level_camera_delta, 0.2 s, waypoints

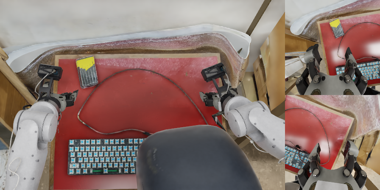R 234 1123 395, -24 76 61, 93 -1 38, 79. L -263 1116 390, 10 74 67, 99 0 -14, 79. Camera 1284, 0 95 32, 100 0 0

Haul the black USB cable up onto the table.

R503496499501501502501 L500500500500500500501
